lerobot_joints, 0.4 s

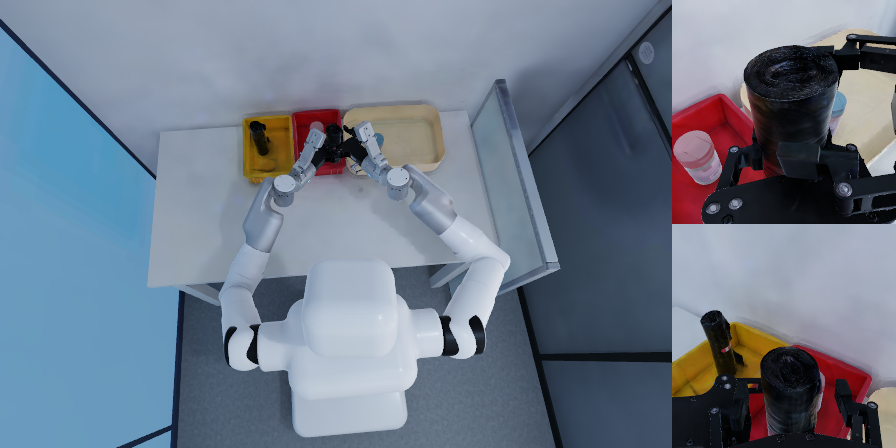R joints 51 34 -55 -97 61 23 -12, 599 0 252, 77 61 -21, 62 -78 0, 69. L joints -34 17 31 -93 -28 37 -8, 609 13 208, 77 -58 -26, -61 -80 0, 39. Camera -33 37 1236, 34 -2 -94, -5 -100 0
{"right_j1.pos": 51.4, "right_j2.pos": 34.4, "right_j3.pos": -55.2, "right_j4.pos": -96.8, "right_j5.pos": 60.6, "right_j6.pos": 22.8, "right_j7.pos": -11.6, "right_grip.pos": 99, "left_j1.pos": -34.4, "left_j2.pos": 16.7, "left_j3.pos": 31.1, "left_j4.pos": -93.0, "left_j5.pos": -27.9, "left_j6.pos": 36.6, "left_j7.pos": -7.7, "left_grip.pos": 56}

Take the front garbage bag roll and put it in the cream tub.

{"right_j1.pos": 52.5, "right_j2.pos": 32.3, "right_j3.pos": -55.9, "right_j4.pos": -94.0, "right_j5.pos": 60.0, "right_j6.pos": 22.6, "right_j7.pos": -11.2, "right_grip.pos": 42, "left_j1.pos": -34.4, "left_j2.pos": 16.7, "left_j3.pos": 31.1, "left_j4.pos": -93.0, "left_j5.pos": -27.9, "left_j6.pos": 36.6, "left_j7.pos": -7.7, "left_grip.pos": 0}
